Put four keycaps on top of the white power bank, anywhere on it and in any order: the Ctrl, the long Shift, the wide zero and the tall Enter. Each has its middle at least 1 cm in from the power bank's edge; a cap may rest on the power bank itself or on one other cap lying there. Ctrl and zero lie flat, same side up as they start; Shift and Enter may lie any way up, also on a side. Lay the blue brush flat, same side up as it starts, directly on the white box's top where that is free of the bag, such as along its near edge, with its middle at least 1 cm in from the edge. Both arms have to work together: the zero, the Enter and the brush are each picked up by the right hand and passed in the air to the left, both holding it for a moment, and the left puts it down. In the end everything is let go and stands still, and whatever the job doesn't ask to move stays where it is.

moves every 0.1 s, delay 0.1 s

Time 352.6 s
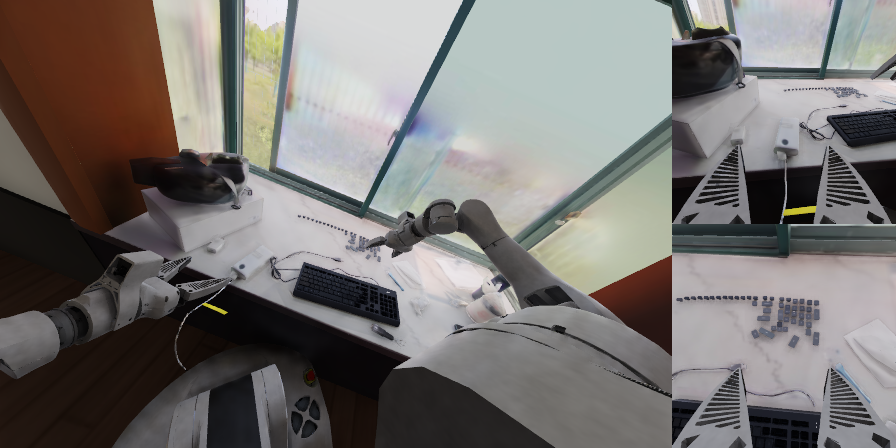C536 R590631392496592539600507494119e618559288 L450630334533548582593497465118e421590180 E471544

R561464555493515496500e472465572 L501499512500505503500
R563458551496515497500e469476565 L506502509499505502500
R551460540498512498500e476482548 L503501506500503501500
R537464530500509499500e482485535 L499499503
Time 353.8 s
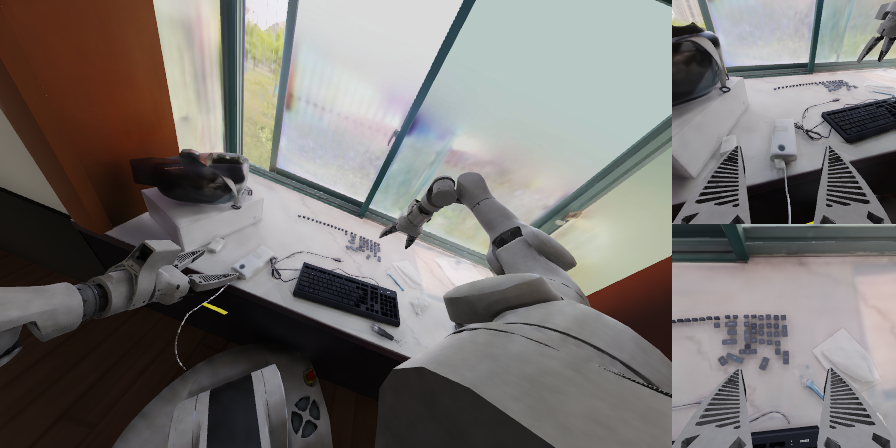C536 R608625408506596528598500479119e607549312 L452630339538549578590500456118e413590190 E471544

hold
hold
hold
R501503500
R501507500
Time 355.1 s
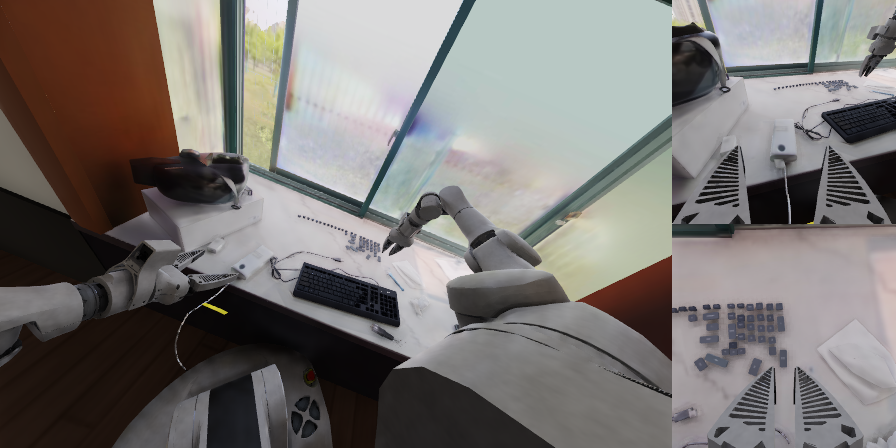C536 R609645409505597523597500477028e600556317 L452630339538549578590500456118e413590190 E471544

R500526502
R498523504499500501500
R500516503
R499507504
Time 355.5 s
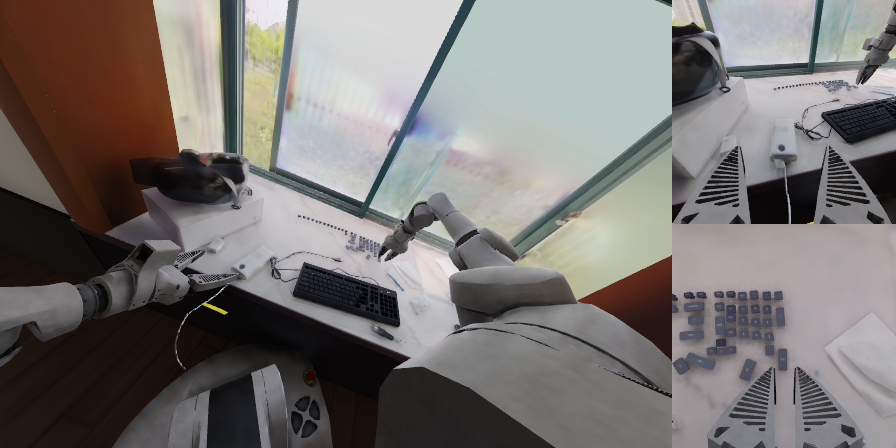C536 R609655409504598521597500478028e595559320 L452630339538549578590500456118e413590190 E471544

R501503502
hold
hold
R502500501
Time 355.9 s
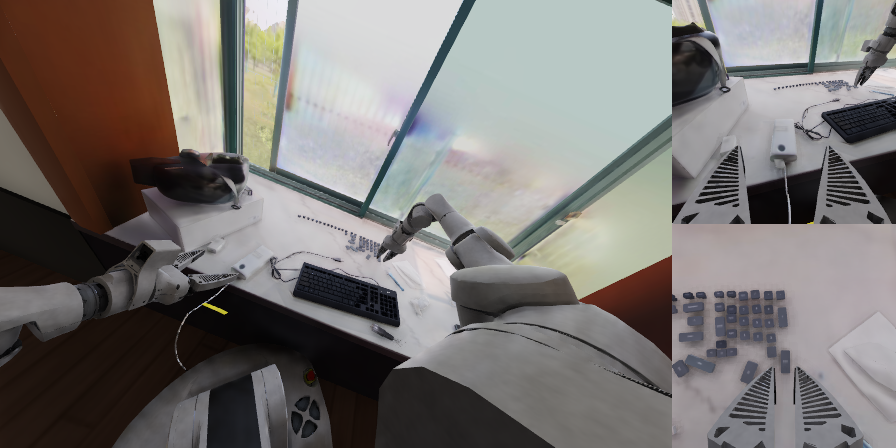C536 R609657410504598521597501477028e593560321 L452630339538549578590500456118e413590190 E471544

R502500500
hold
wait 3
R500501501e497499503
R500503501e496499504
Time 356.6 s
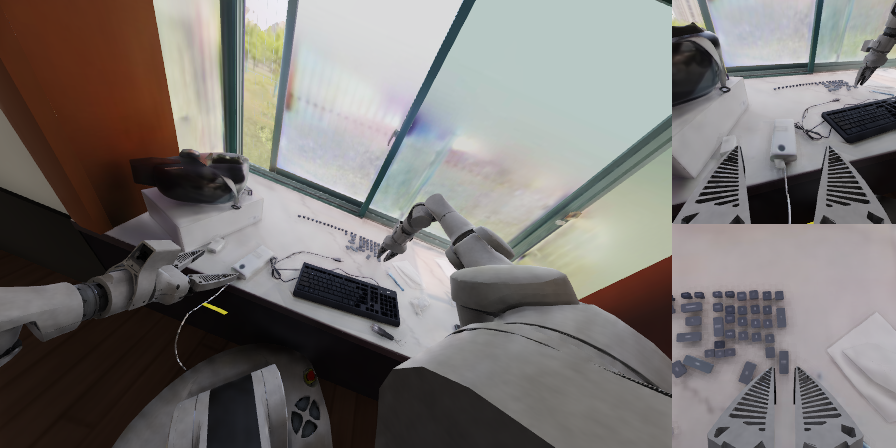C536 R610657410504598521597500478028e593560321 L452630339538549578590500456118e413590190 E471544

R500506500
R499506500
R500504500
R501505500
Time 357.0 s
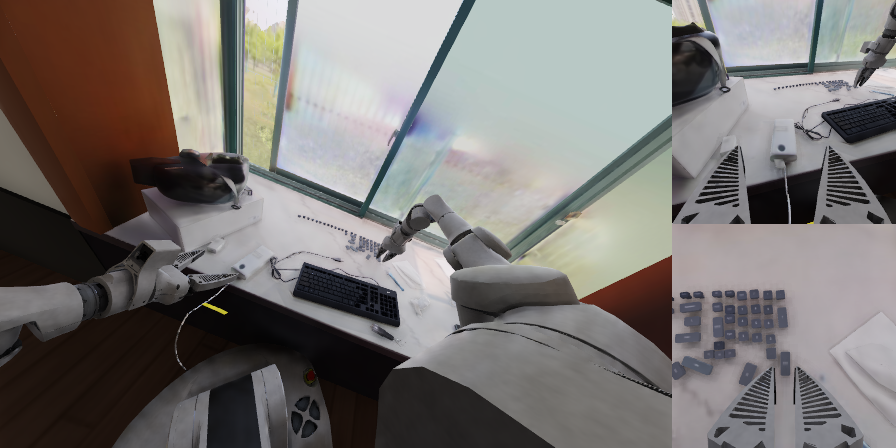C536 R609658410504598521597501477028e593561321 L452630339538549578590500456118e413590190 E471544

R502507499
R500504500
R501504500
R501505499e500496502
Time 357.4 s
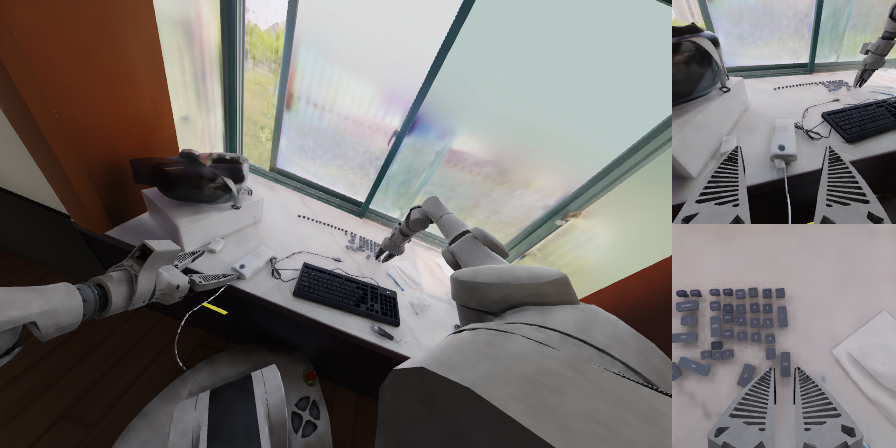C536 R609660410504598521597501477028e592561321 L452630339538549578590500456118e413590190 E471544

R501504500e501495502
R500498504
R498498503
R498499501
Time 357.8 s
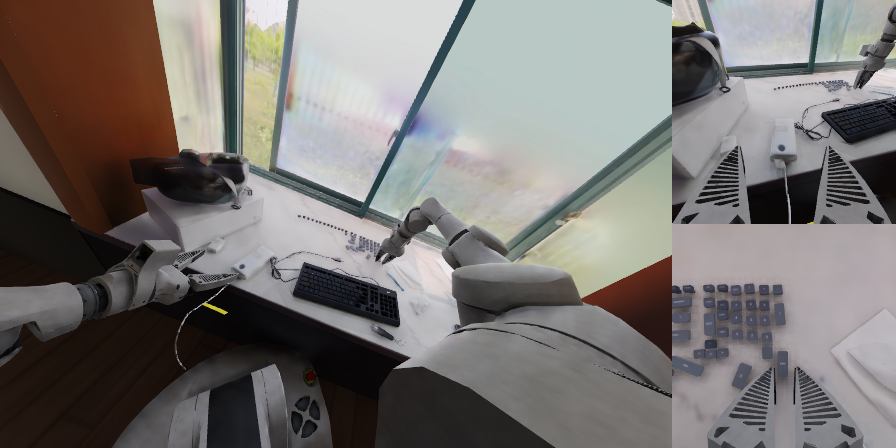C536 R610662410505598521597500478028e592561321 L452630339538549578590500456118e413590190 E471544

R499500500500500501495
R500500500499500500495
R501500500499500500492
R497500500500500501492
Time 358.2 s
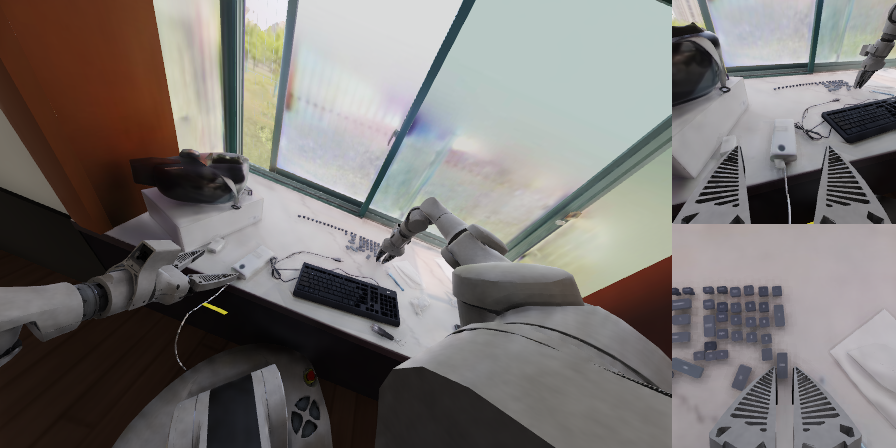C536 R610662411504598521597500477022e592561322 L452630339538549578590500456118e413590190 E471544

R501501498500500500492
R501501498500500500493
R500500501500500500494
R500500501500500500495
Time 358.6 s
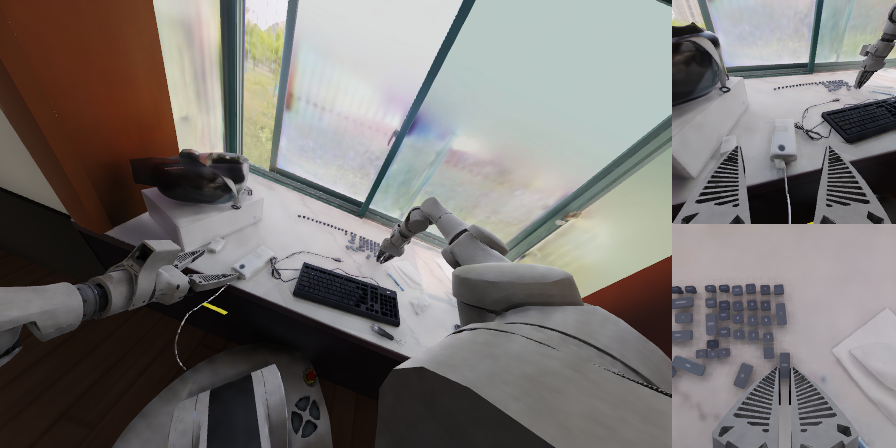C536 R609662410504598521597501477014e592561322 L452630339538549578590500456118e413590190 E471544

R500499501500500500495
R501500500500500500506
hold
hold
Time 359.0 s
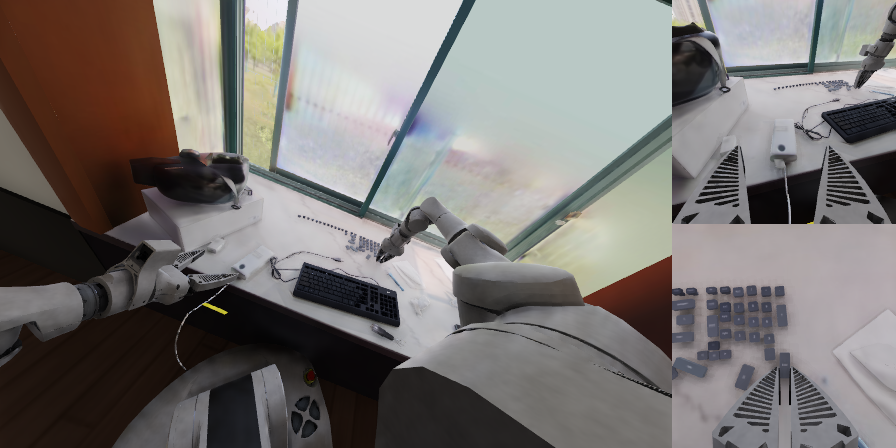C536 R609662411504598521597501477014e592560322 L452630339538549578590500456118e413590190 E471544

hold
hold
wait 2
R499499499 L502500502500501501500
R499498499 L505501504
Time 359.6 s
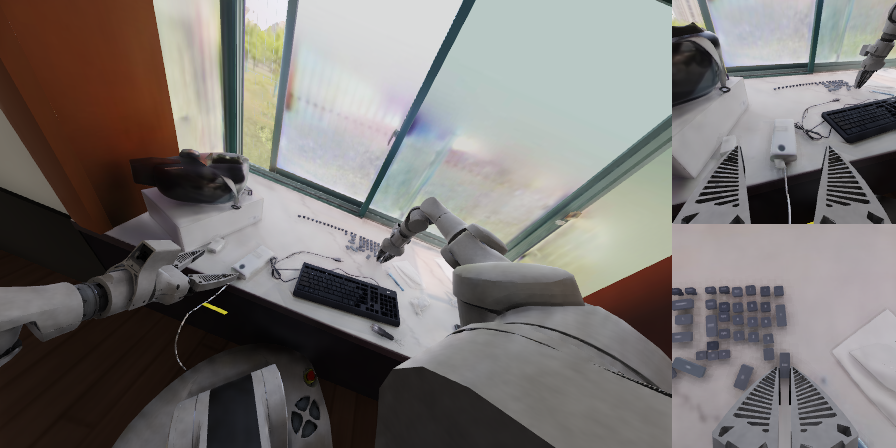C536 R610662410504598521597501477014e592560322 L452630339538549578590500456118e413590190 E471544

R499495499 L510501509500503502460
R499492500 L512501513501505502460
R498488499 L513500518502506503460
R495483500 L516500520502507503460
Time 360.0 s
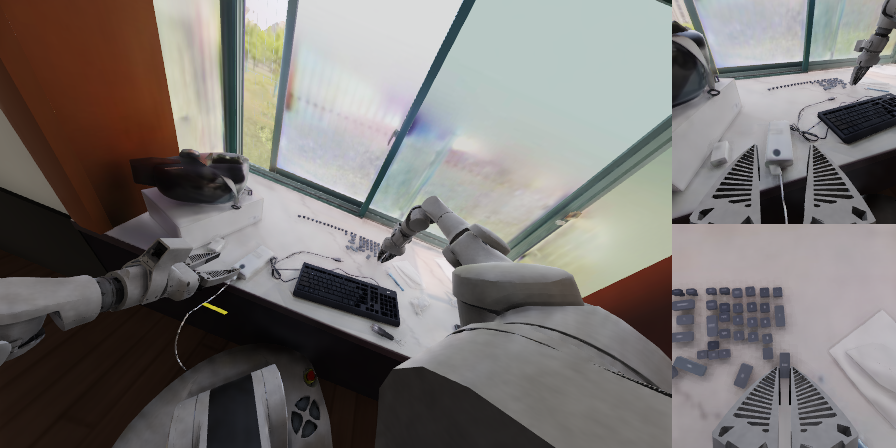C536 R610660410505598521597500477014e592560322 L456631342541550577588502452074e412591194 E471544

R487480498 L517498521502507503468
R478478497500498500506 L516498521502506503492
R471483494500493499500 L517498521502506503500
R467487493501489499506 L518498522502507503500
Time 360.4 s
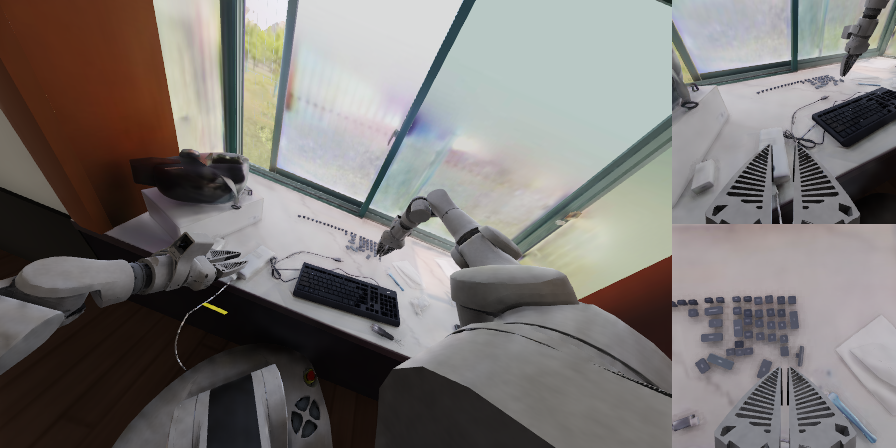C536 R602651410503598522598502479007e596558320 L465633350547551573582506443031e409591206 E471544

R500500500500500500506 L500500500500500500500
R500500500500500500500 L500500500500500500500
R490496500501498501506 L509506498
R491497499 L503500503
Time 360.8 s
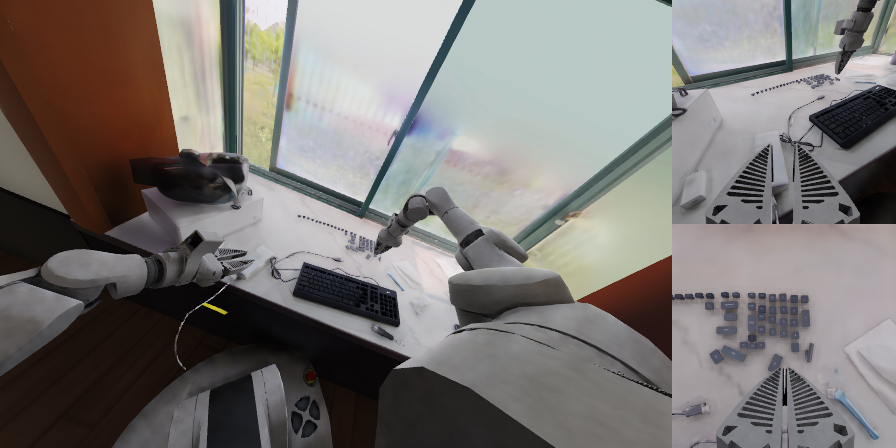C536 R597649410502597523599502485002e598558318 L468634352549551571580507440031e408591210 E471544

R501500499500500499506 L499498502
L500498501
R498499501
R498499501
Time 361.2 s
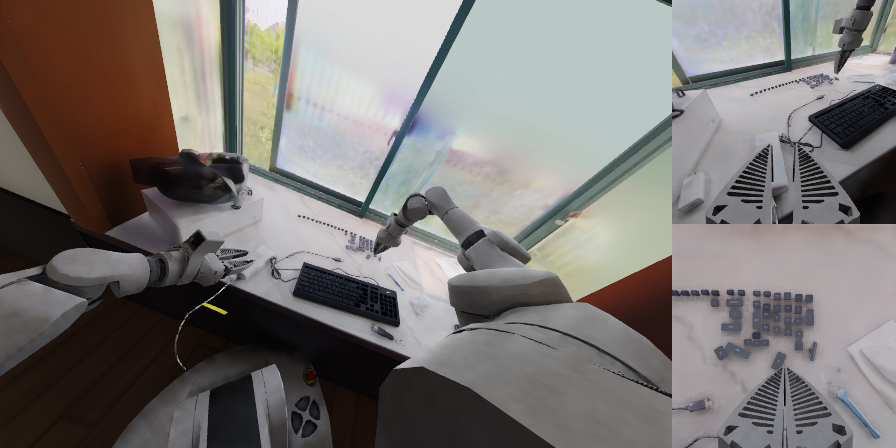C536 R597649409502597523599501486000e599558317 L468634352549551571579508440031e408591211 E471544

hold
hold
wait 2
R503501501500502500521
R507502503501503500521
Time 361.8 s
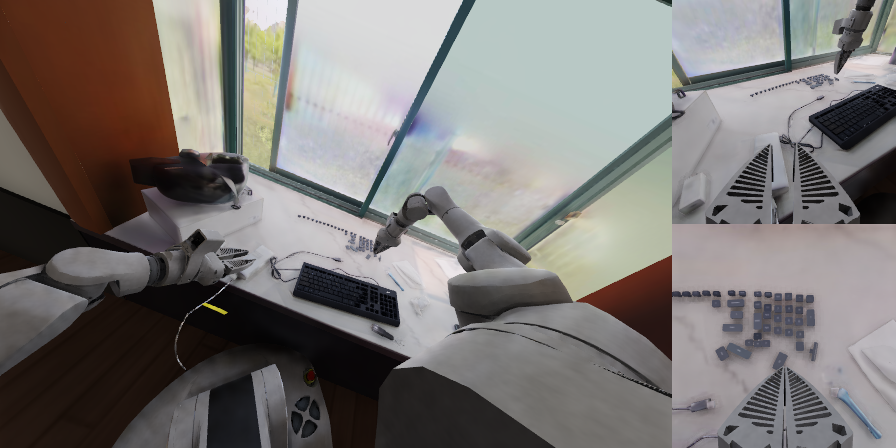C536 R597649409502597523599501485004e599558317 L468633352549551571579508440031e408591211 E471544

R516503506502507499513
R523505507502510499500
R526508508502511498500
R525509508502510498500
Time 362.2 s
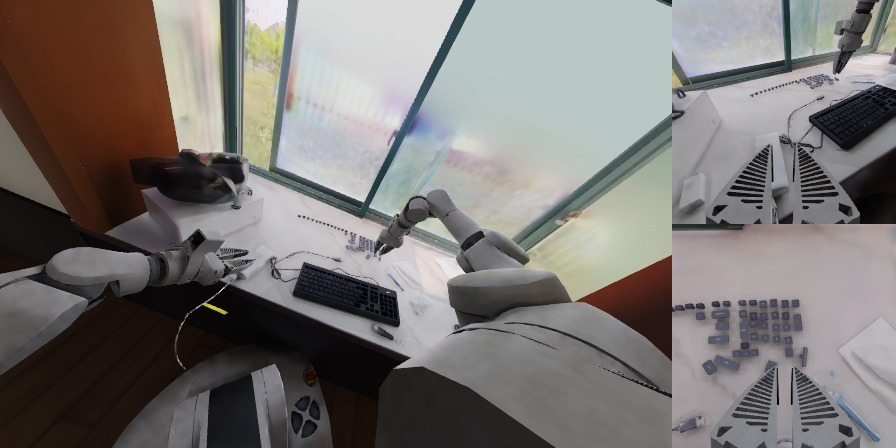C536 R603650412505597525597501475020e598559317 L468633352549551571579508440031e408591211 E471544

R523510508502507499500
R521512507501505499500
R512509505
R505505505
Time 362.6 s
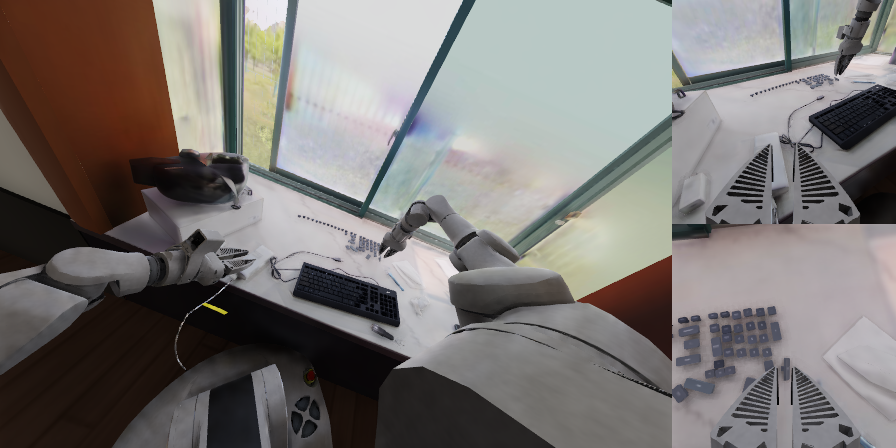C536 R611655415509596526594500466020e596560319 L468633352549551571579508440031e408591211 E471544

R504503503
hold
hold
R502500499
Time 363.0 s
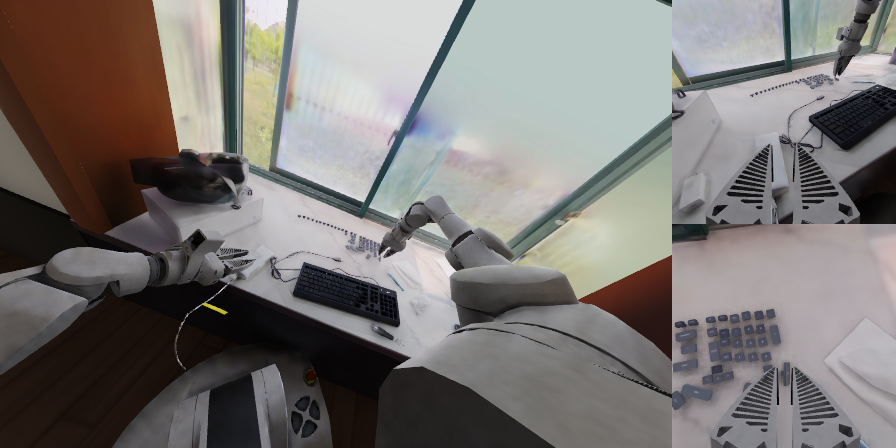C536 R612656416509596526594501466020e594561320 L468633352549551571579508440031e408591211 E471544

R502500499
hold
hold
hold
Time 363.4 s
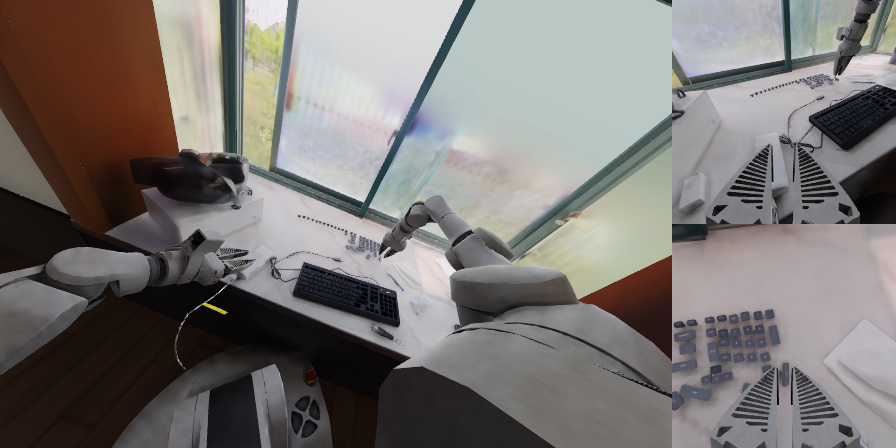C536 R612656416509596526594500466020e594561320 L468633352549551571579508440031e408591211 E471544

R500502499
R500504500500501500500
R500506500
R501508500501502500500
R501505501
R500504500
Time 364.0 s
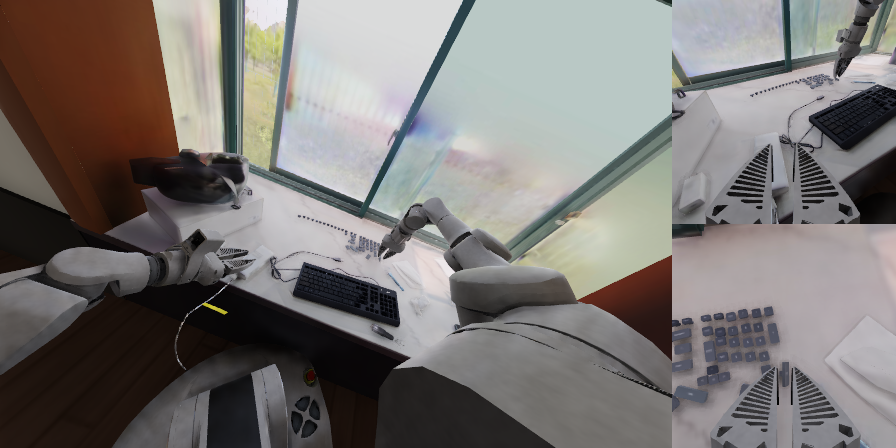C536 R612658416510596526594500465020e593562320 L468633352549551571579508440031e408591211 E471544

R500504502
R500505502
R500504502
R500504502
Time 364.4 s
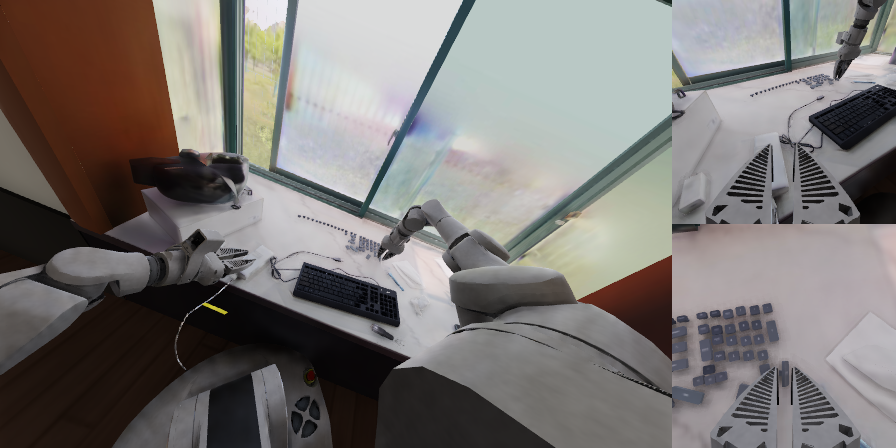C536 R612660415509596526593500464020e593562320 L468633352549551571579508440031e408591211 E471544

R501504502
R502503501
R501500502
R501499502
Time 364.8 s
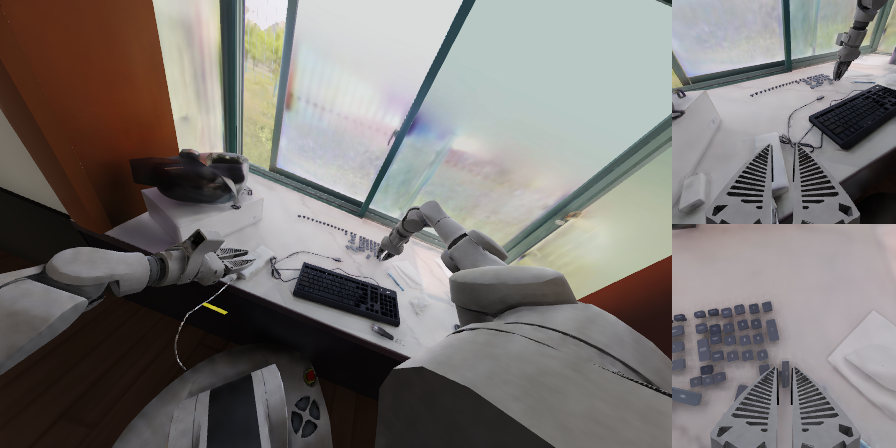C536 R612662415509596526593501464020e592563320 L468633352549551571579508440031e408591211 E471544

R501499502500500500495
R501499502500500500495
R498499501500500500492
R499501499500500500494
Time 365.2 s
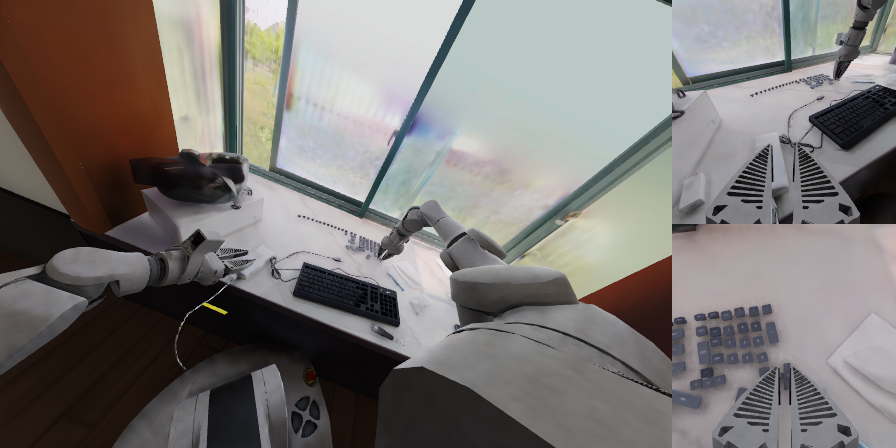C536 R612661416510596526593500464014e592563321 L468633352549551571579508440031e408591211 E471544

R499501500500500500495
R500500500500500500495
R500500500500500500495
R500500500500500500506
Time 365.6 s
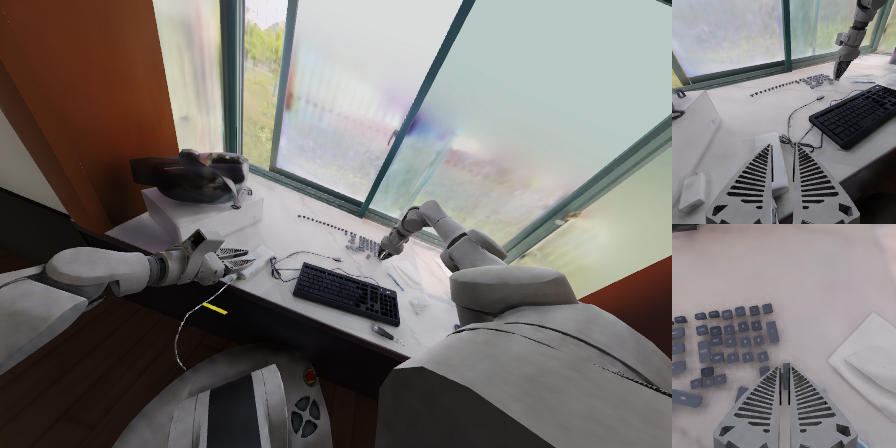C536 R612661416510596526593501464012e592563321 L468633352549551571579508440031e408591211 E471544

hold
hold
hold
R500499500 L503501502
R500498500 L506501505
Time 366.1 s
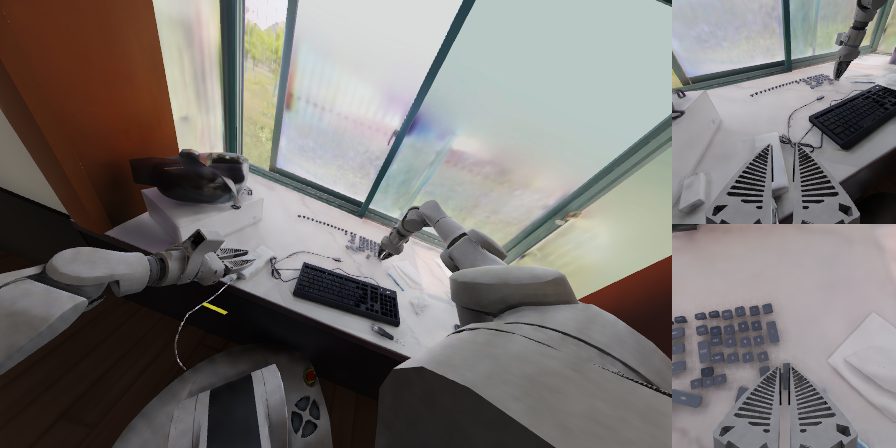C536 R612661416510596526593501464012e592563320 L469633352549551571579508439031e408591212 E471544

R500495500 L512502510501500500523
R500492500 L515503515502500500523
R498487499 L520502518503500500512
R497484498 L523501521503500500500
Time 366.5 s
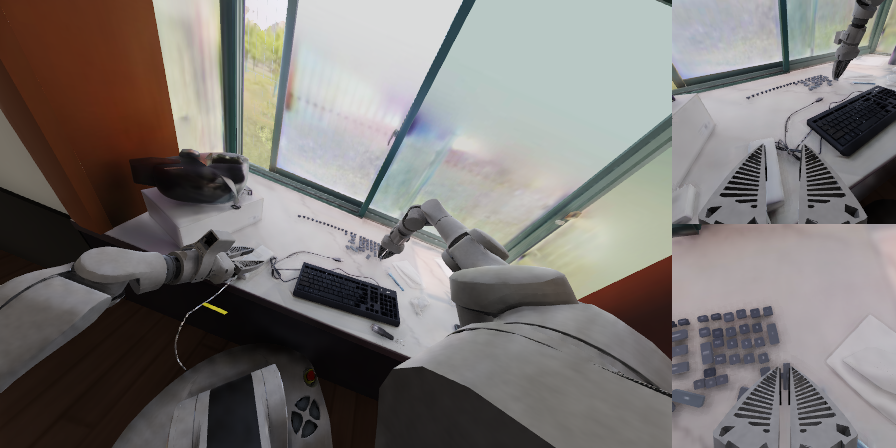C536 R612659416510596527593501464012e593562320 L475635356550550571579509439052e410593216 E471544

R487481496 L525501522503501500500
R477478495500498500500 L524500523504501500500
R464482492501492500500 L523500522504500500500
R454485490501488501500 L524501521503500500500
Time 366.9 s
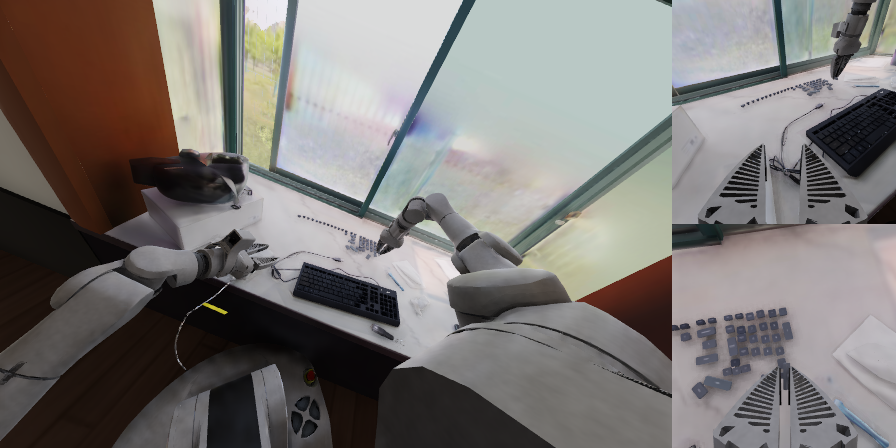C536 R603651415507596528594502467012e597560317 L485636364550547572578511438052e415596224 E471544

R448493488501481503500 L525501522503500500500
R445497490502476504500 L525501522503500499500
R446499488502475504500 L524501521503501499500
R446500489502476504500e499505498 L522501520
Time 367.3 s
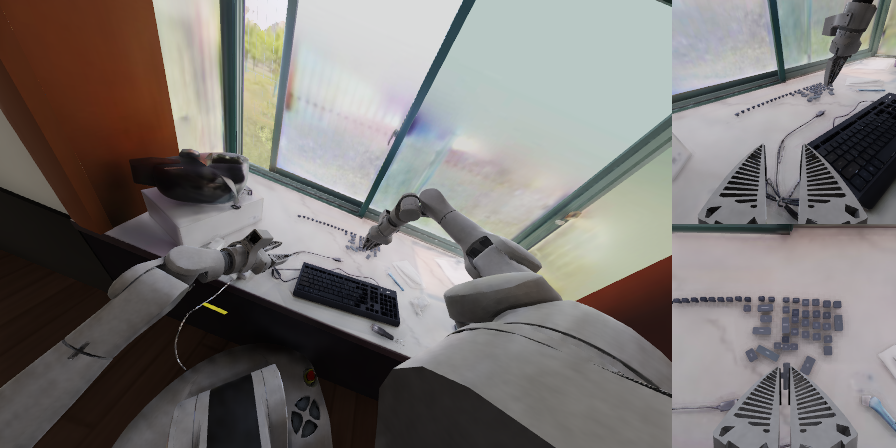C536 R581647411494595531599508494012e603559313 L495637373551545573577513438052e421597232 E471544

R446500489502475504500e494508502 L523500521503500500500
R439504485501473505500 L525500522504500500500
R437501487501473506500 L525501521503500500500
R437497490502473506500 L525502521503501500500
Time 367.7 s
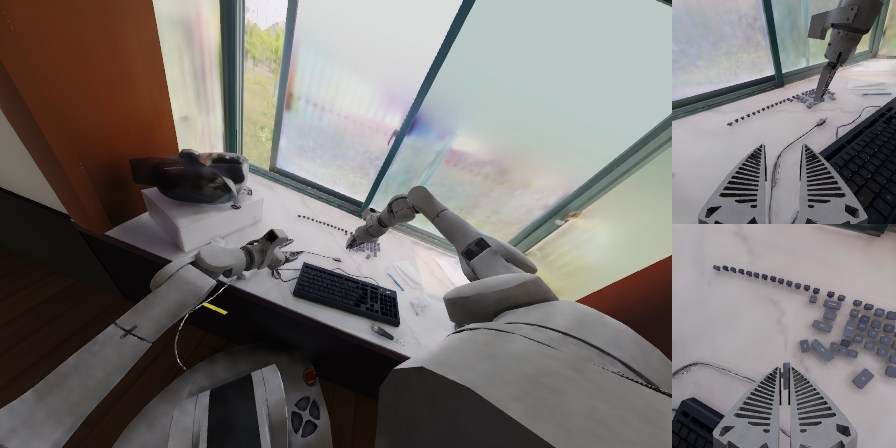C536 R562648407479593529596513526012e602561313 L504638380552542574577515438052e426598239 E471544

R436494493503473506500 L524503522
R436493494504474506500 L522504523502500500500
R440490498504477507500 L518504522
R446491499504479506500 L516505519
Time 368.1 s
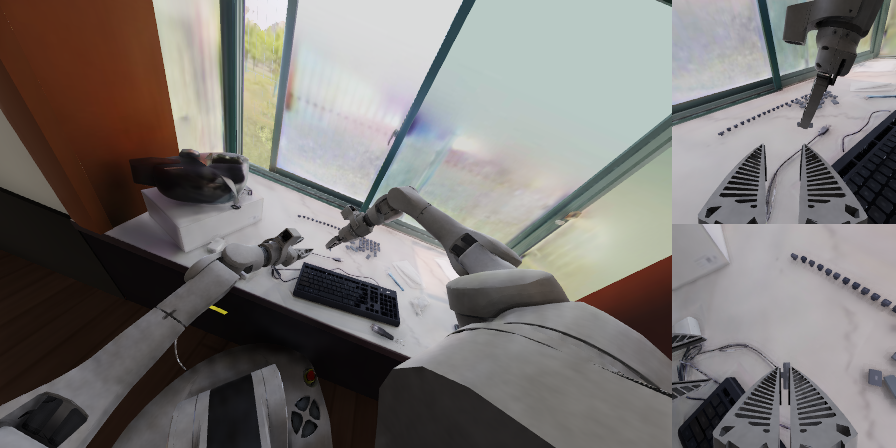C536 R535649400461590518575520564012e597562316 L514641389552540575576517437052e433596249 E471544

R461491502503485504500 L510504514
R473491502502490503500 L507503510
R487494504502495502500 L502501506
R495496504 L500500502
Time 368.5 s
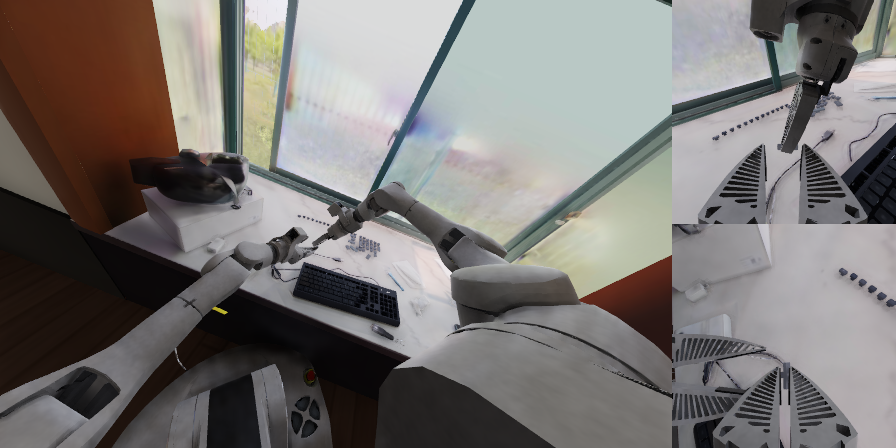C536 R521648399454588511560522577012e593563320 L518643394552540575576517438052e436594254 E471544

R500498503
R501499502
R501499502
R501499502
hold
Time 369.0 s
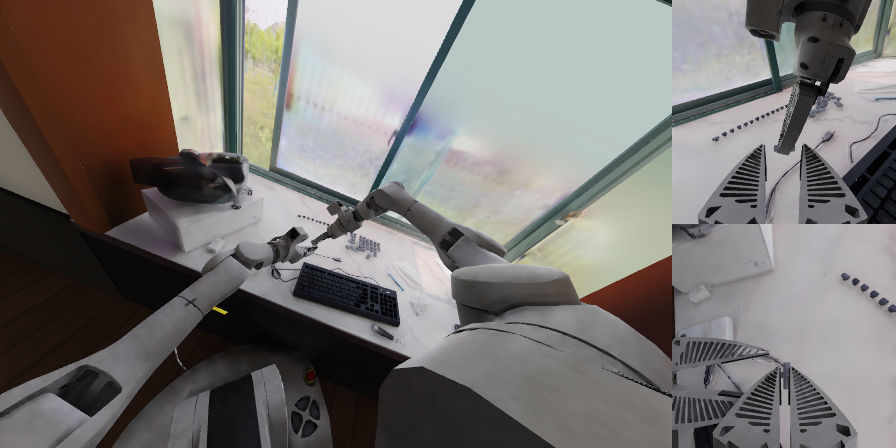C536 R521647399453588511559521578012e593563320 L518642394552540575576518438052e437594254 E471544

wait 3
L501501501
L502502502
L505504506
L507505509
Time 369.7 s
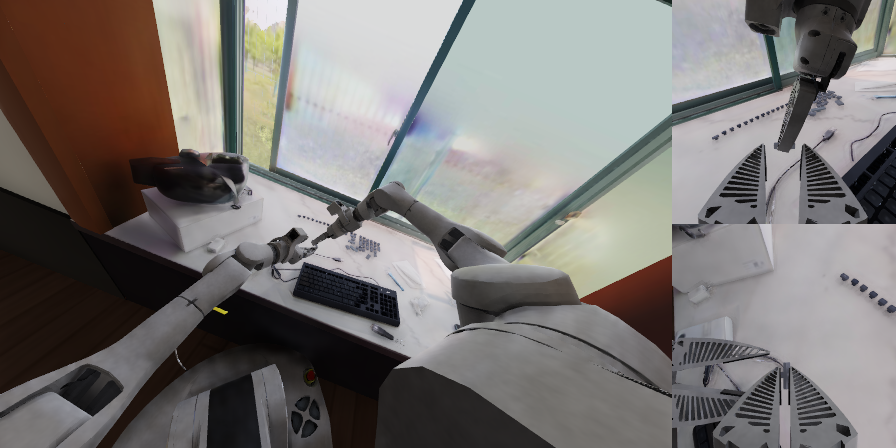C536 R521647400453588512559521578012e593562320 L518644395552540575576518438052e437593255 E471544

L509504510
L509503510
L508502509
L506501508
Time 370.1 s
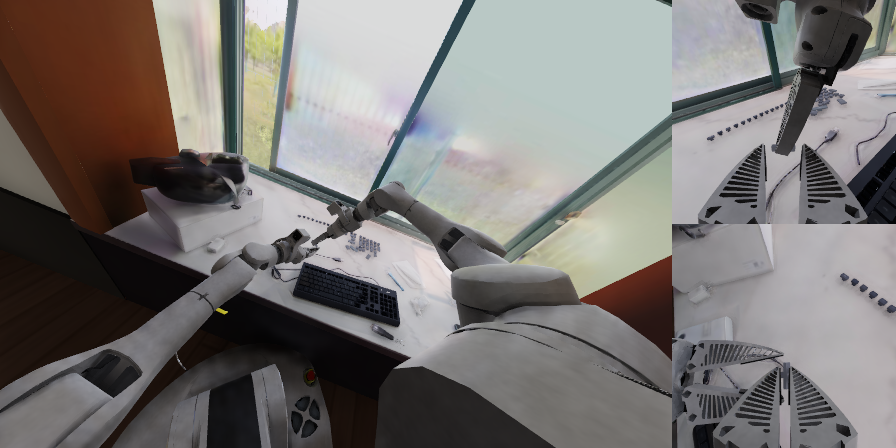C536 R521647400453588512559521578012e593562320 L521647398552540575576518438052e440591259 E471544

L504499505
L503498503
L502498502500500500495
L501498501500500500495
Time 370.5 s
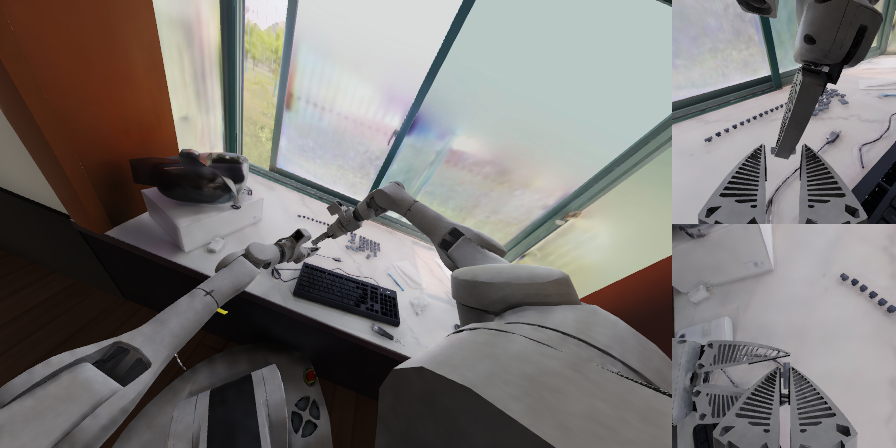C536 R521647400453588512559521578012e593562320 L522648400552540575576518438052e441590261 E471544

L501498501500500500492
L500499501500500500492
L500499501500500500492
L500499500500500500492
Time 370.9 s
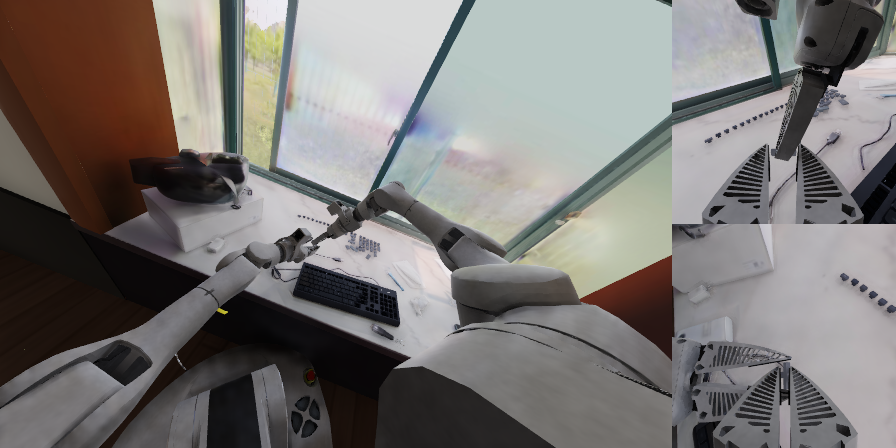C536 R521647400453588512559521578012e593562320 L522647400552540575576518438040e441590262 E471544

L501500500500500500492
L500500500500500500492
L500500500500500500495
L500500500500500500495
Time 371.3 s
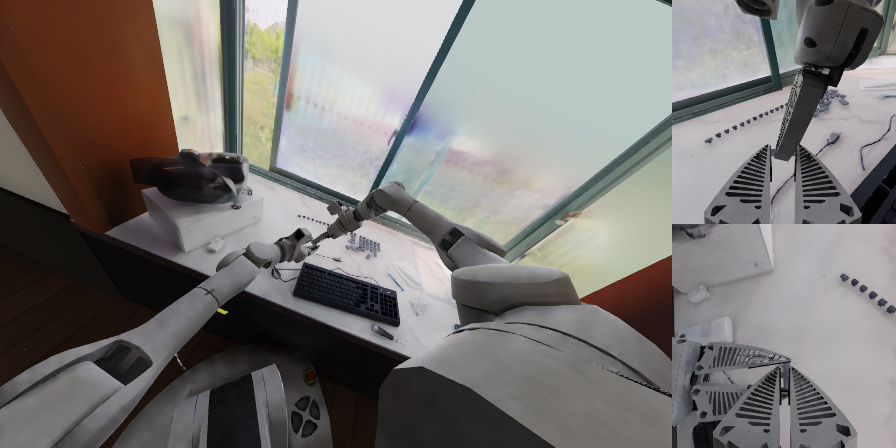C536 R521647400453588512559521578012e593562320 L522647400552540575576518438036e441590262 E471544

L500500500500500500506
hold
hold
hold
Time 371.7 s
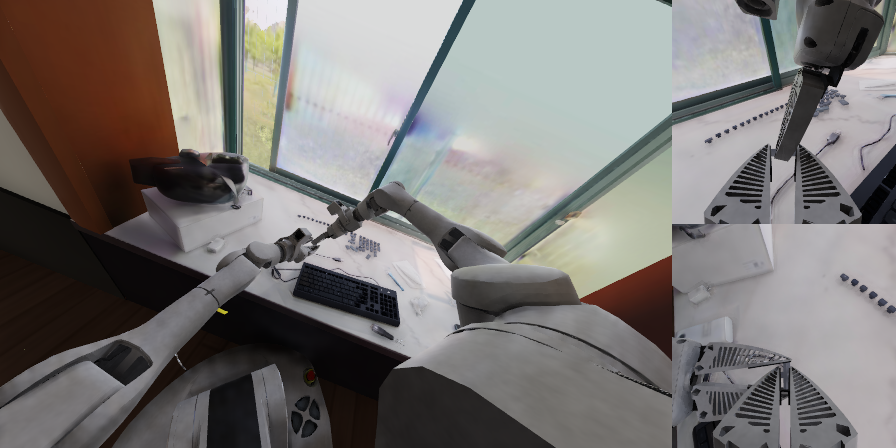C536 R521647400453588512559521578012e593562320 L522647400552540575576518438036e441590262 E471544

R500500500500500500514
R500500500500500500511
R500500500500500500506
hold
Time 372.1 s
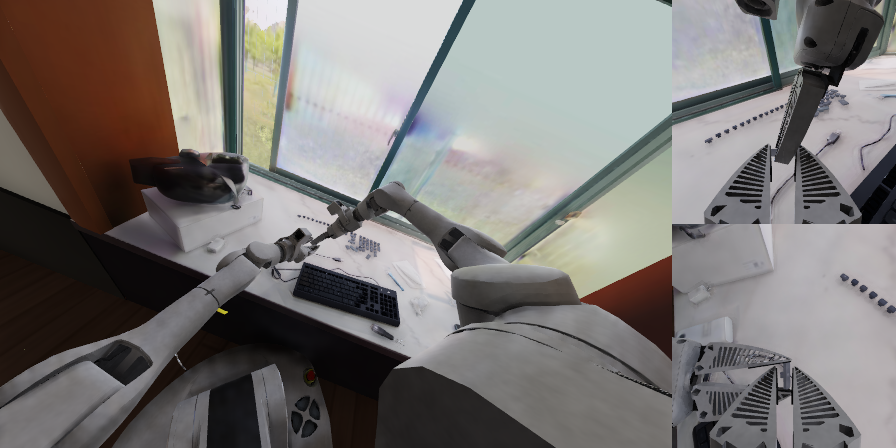C536 R521647400453588512559521578021e593562320 L522647400552540575576518438036e441590262 E471544

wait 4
R501499500
R502497499
R504492499
R505489497
R507484495 L498499498
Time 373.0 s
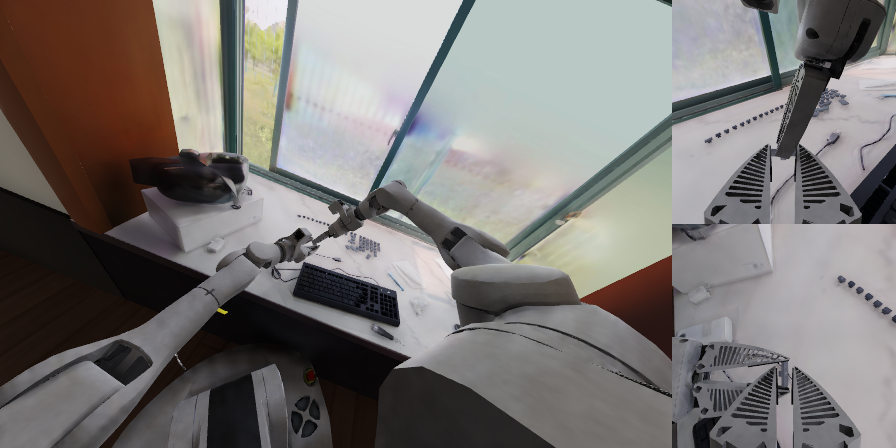C536 R522645400454588512559520578021e594561320 L522647400552540575576518438036e441590261 E471544

R509480494 L496498495
R516481496498504500511 L489498489
R521483498498508499511 L484499484500499499500
R531494501497515497506 L470499477499497498500
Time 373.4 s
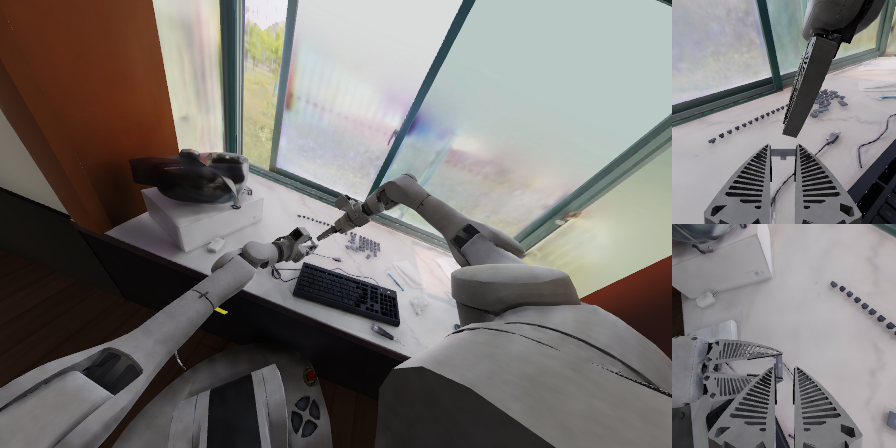C536 R527637400453587514562521576028e598558319 L519645398552539576577518438036e439592257 E471544

R538504501496520496500 L460500471498496497500
R544513502494523495500 L448501466498494495500
R547517502493525494500 L441502462498493493500
R545517502494526494500 L436504458497492493500
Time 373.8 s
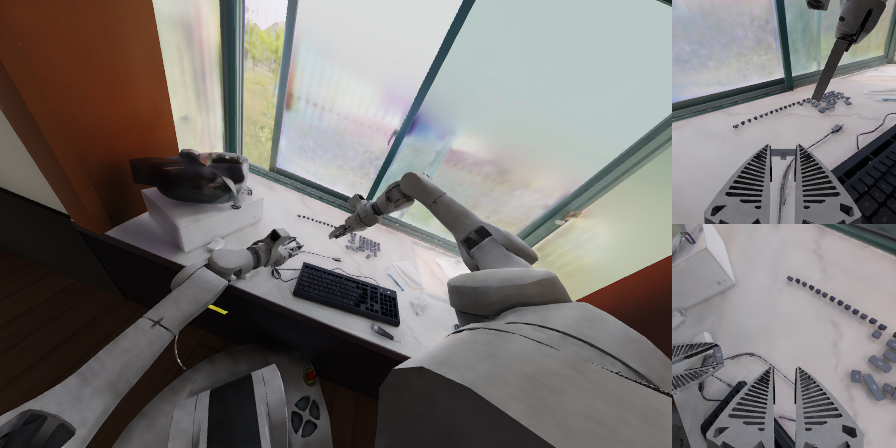C536 R541635404463590523582520553031e600557317 L501642388548536580582513444036e431598241 E471544

R544518501494526495500 L434504456496492493500
R547519502493528495500 L443507459497493494500
R548515507494529495500 L452510464498495495500
R545512509495528495500 L468513472498497496500e488496469
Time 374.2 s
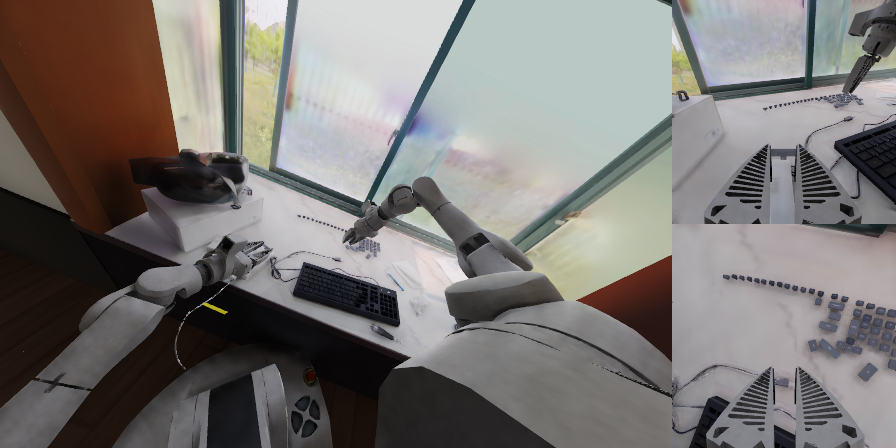C536 R559641407480594527597516516031e599560315 L474642373542534584589504454036e423600219 E471544

R544512509496527495500 L477515480
R541510510496527496500e498499503 L486511488
R541509509496527496500e498494507 L492509493
R541503514497526496500 L498505496
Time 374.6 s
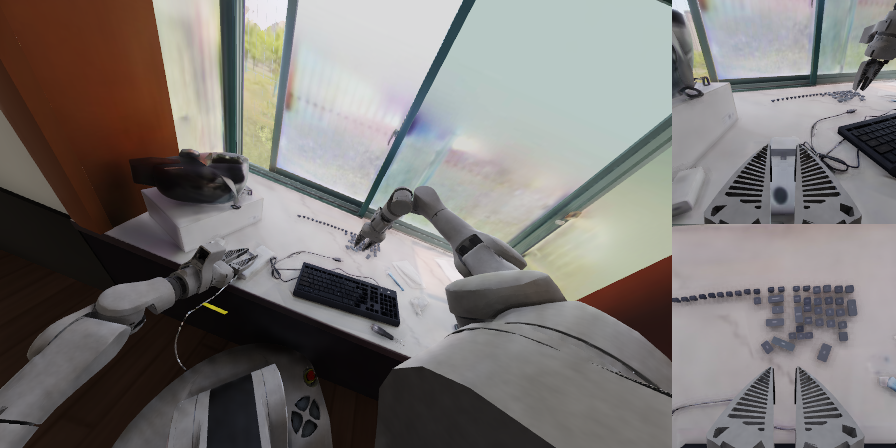C536 R575646409496597524598509482031e599561316 L466646367541535585590502456036e420599211 E471544

R539502514498525496500 L500502497
R532498519500520498500 L501500498
R526497522502515499500 L501500498
R515510509500508500500 L501500498
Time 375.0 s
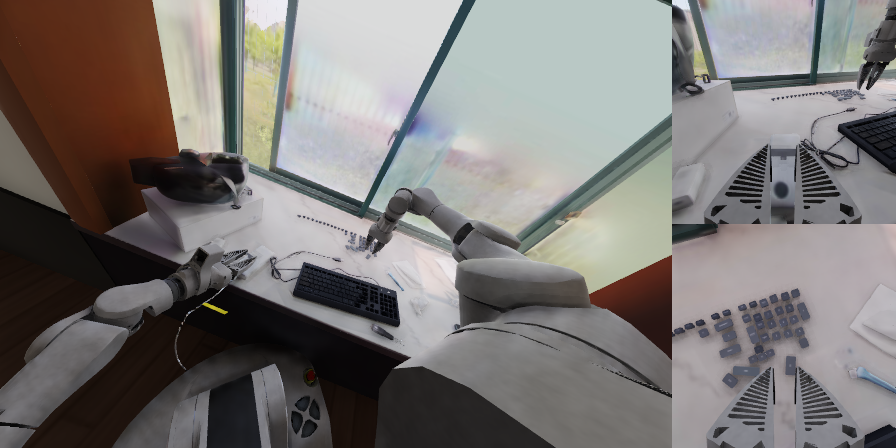C536 R592651414510598519586501449031e596557320 L465648366541535584590502456036e420599211 E471544

R511516503500503499500 L501499498
R505513501
R502509499
R501505498
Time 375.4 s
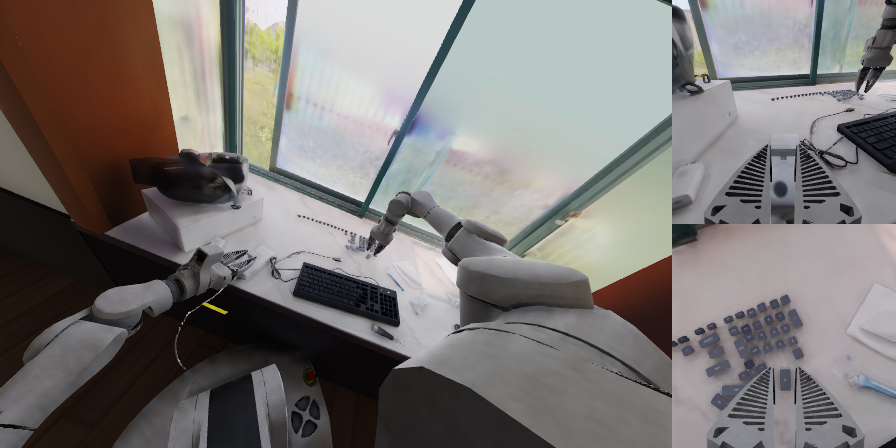C536 R596655416512598519583501444031e593558323 L465647365541535584590502456036e420599211 E471544

R500502498e500495502
R500502499e501495502
R498496504
R498498502
